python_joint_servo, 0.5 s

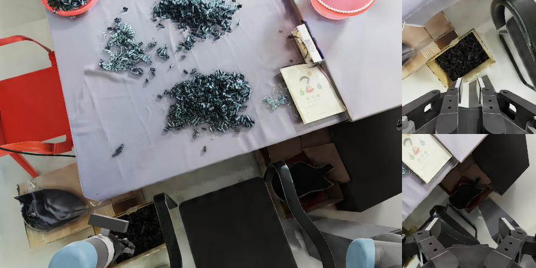R joints -203 -117 117 -89 -91 19, 320 -391 301, -3 -1 -100, -66 -75 2, 85. L joints -218 -106 157 -141 -90 -10, 262 362 27, 0 0 -100, -47 -89 0, 22. Camera 316 99 834, 23 -6 -97, -26 -96 0
right.servo_j([-3.545, -2.049, 2.043, -1.546, -1.587, 0.326])
right.gripper.move(0.085)
left.servo_j([-3.805, -1.843, 2.742, -2.467, -1.576, -0.176])
left.gripper.move(0.022)

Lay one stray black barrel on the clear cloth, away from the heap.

left.servo_j([-3.804, -1.838, 2.738, -2.471, -1.576, -0.175])
